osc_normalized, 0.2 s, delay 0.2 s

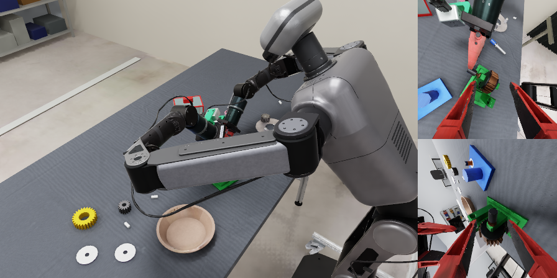R 356 -52 90, -3 78 -62, -19 -62 -76, 55. L 323 15 163, -20 -63 -75, -92 -14 37, 55. Camera -140 808 906, 42 -66 -63, -84 -54 0

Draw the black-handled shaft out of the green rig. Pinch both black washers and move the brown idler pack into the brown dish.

[0.000, 0.000, 0.000, 0.000, 0.000, 0.000, -0.24, -0.090, 0.033, -0.161, 0.171, -0.423, -0.513, -0.23]
